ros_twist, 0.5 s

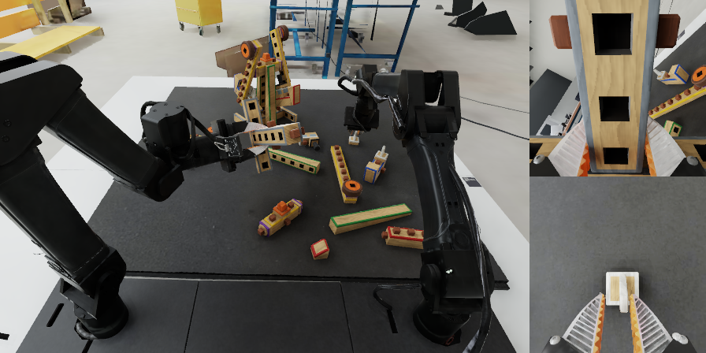R 619 -291 58, 49 -9 -87, -18 -98 0, 21. L 289 23 239, 43 -91 1, -46 -23 -86, 31. Camera -218 11 557, 77 0 -64, 1 -100 1

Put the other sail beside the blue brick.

right_twist: {linear: {x: 0.017, y: -0.002, z: -0.029}, angular: {x: 0.00, y: 0.00, z: 0.00}}
right_gripper: {position: 0.020}
left_twist: {linear: {x: 0.000, y: 0.000, z: 0.000}, angular: {x: 0.00, y: 0.00, z: 0.00}}
left_gripper: {position: 0.019}
